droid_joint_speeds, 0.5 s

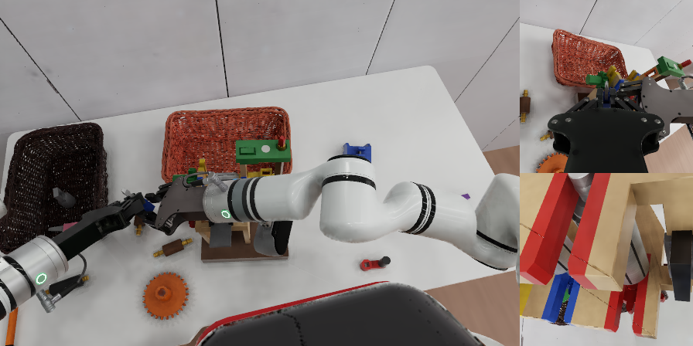R joints 48 111 -122 -99 -137 -49 13, 352 165 261, 33 78 -53, -89 45 11, 26. L joints 8 -67 100 117 -100 -34 3, 359 187 276, 61 -62 -50, -32 -77 55, 9. Camera 112 38 792, 44 -10 -89, -21 -98 0

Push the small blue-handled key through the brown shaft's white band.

[-0.16, -0.28, 0.11, -0.50, 0.14, -0.23, 0.11, 0.55, 0.00, 0.00, 0.00, 0.00, 0.00, 0.00, 0.00, 1.00]
